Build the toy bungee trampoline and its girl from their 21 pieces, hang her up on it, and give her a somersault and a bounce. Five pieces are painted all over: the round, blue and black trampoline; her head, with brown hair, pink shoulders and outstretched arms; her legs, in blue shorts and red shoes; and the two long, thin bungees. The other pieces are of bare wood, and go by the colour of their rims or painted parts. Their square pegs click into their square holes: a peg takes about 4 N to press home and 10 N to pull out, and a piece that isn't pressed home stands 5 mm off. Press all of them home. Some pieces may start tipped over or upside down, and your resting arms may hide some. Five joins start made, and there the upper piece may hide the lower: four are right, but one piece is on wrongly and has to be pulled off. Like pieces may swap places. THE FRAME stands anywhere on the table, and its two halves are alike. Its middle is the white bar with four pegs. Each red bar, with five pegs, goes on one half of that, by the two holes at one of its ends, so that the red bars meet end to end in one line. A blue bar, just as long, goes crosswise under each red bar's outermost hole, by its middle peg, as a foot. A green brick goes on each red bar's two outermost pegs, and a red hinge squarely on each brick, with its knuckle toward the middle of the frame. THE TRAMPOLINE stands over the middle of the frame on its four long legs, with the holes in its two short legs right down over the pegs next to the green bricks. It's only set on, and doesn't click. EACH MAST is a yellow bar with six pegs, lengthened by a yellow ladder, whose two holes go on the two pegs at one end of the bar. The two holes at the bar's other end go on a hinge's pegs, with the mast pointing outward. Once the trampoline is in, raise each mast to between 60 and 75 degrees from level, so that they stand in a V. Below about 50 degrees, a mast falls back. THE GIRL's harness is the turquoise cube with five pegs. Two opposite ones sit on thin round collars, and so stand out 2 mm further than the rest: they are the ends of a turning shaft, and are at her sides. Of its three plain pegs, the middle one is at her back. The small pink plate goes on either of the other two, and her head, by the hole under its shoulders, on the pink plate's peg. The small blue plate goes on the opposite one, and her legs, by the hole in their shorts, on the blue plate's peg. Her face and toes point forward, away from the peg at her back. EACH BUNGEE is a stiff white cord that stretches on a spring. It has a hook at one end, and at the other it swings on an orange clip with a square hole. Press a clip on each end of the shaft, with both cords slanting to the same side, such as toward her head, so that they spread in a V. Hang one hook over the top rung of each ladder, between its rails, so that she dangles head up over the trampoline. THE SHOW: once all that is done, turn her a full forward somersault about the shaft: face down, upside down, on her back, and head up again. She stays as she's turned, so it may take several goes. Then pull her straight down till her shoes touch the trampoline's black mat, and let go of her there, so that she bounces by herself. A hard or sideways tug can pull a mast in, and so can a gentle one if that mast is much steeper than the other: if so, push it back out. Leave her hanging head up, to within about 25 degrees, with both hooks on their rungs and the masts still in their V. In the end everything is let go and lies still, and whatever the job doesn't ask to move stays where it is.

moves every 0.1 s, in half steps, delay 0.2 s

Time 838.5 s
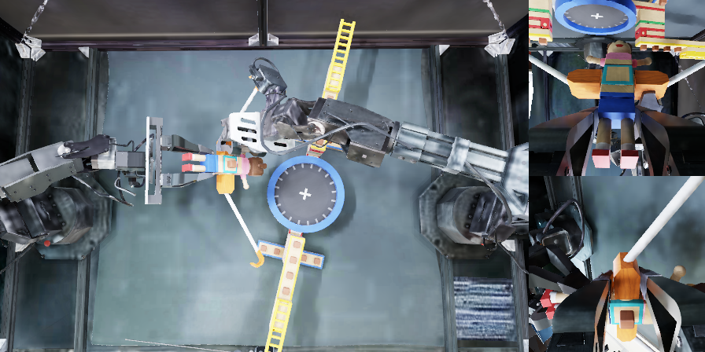C583 R478660285430571498571570501021 L475653275593536499499500400030

R484482478500498503490 L503496507
R484488478 L501496508
R482494480 L501496508
R486496482 L500498507
R489496482 L500498507
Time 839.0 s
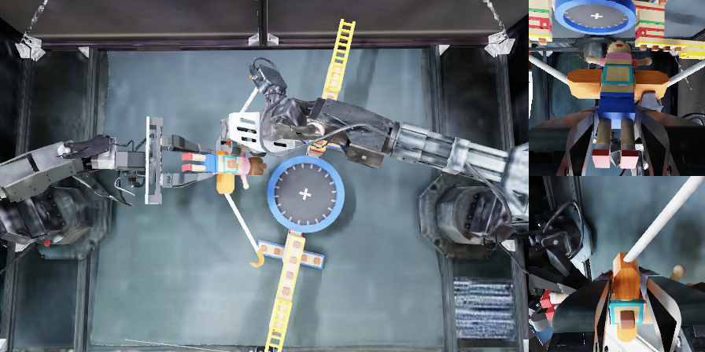C583 R478660285430572499572570501021 L475653276593536499499500400030

R492492480499496504490 L501498508
R495490479498496506490 L500500507
R494490481499498504490 L500498503
R491486481 L501496498501500498490
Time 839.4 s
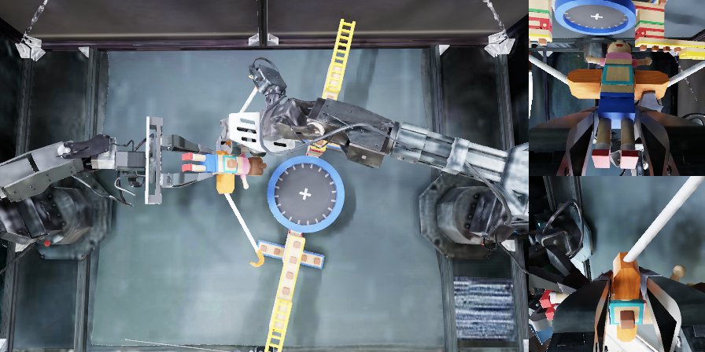C583 R478660286430571499571570502021 L475653276593536499499500400030

R491486481
R491486481
R491486481
R491486481
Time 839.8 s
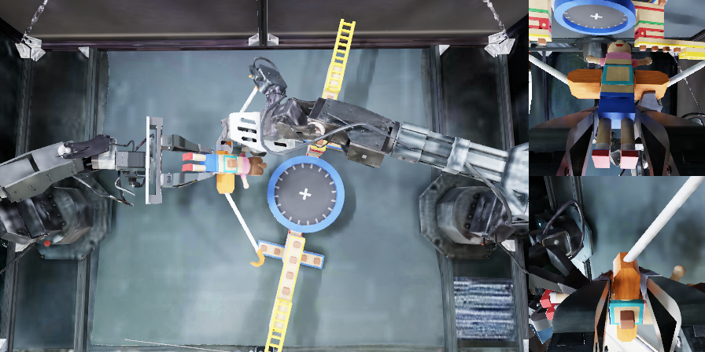C583 R478660286430571499571570501021 L475653276593536500500500400030

R491486481
R491486481
R491486481
R491486481
R491480464499494502490 L500498510500496500490
R490476446498490499490 L498498520500492500490
R488476432496486499490 L496498532500488500490
R483478421493486503490 L495498544502484501490
R481480407490484503490 L492502556502482501490
